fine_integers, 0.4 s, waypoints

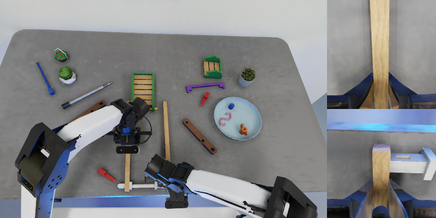R 186 -84 18, 26 0 -96, -4 100 -1, 16. L 314 65 17, 0 0 -100, -4 100 0, 16. Camera 3 -1 842, 48 -7 -88, -1 -100 8
18576,-8442,1802,-562,28752,-84,1599,31355,6546,1683,-595,31363,-46,1584

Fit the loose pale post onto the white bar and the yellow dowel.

18640,-7157,1905,-567,28802,52,0,31335,6539,1679,-588,31359,-46,0
